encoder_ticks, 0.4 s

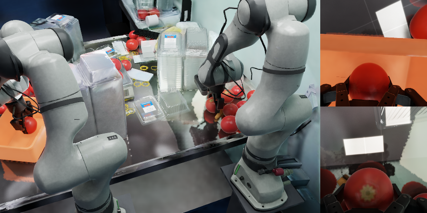R joints 1 8 -3 -156 -1 163 -87, 397 -324 24, 0 -1 -100, 100 -9 0, 88. L joints 11 30 14 -115 -15 137 -31, 525 537 35, -6 -9 -99, 91 -40 -1, 66. Camera -538 251 1007, 70 -22 -68, -31 -95 0
2058,2138,2013,277,2036,3901,1057,88,2178,2386,2206,741,1874,3606,1691,66

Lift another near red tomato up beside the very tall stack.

2056,2137,2016,277,2041,3901,1053,35,2180,2388,2205,742,1870,3609,1694,88
